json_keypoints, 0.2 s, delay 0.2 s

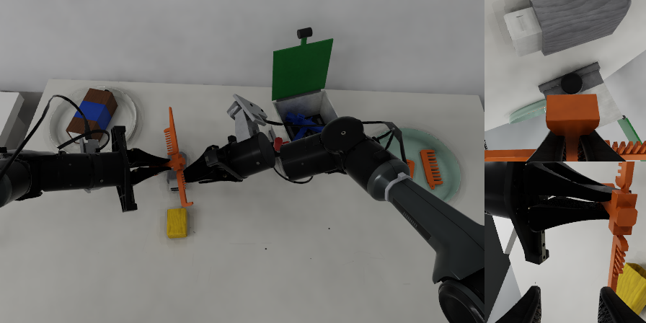R 377 123 141, -14 86 -49, 42 -40 -82, 36. L 417 200 93, 41 -77 -49, 90 26 34, 11. Camera 89 31 688, 50 4 -86, 7 -100 0
{"right": {"points": [394.0, 20.4, 200.1, 365.7, 134.6, 163.5, 389.0, 112.2, 118.1]}, "left": {"points": [367.7, 292.4, 152.2, 431.0, 204.3, 98.5, 402.6, 196.2, 87.7]}}

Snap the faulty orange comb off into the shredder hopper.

{"right": {"points": [402.8, 8.1, 168.3, 374.3, 122.4, 131.9, 397.7, 100.0, 86.3]}, "left": {"points": [371.3, 290.7, 155.7, 429.4, 199.2, 103.3, 411.4, 193.8, 96.6]}}
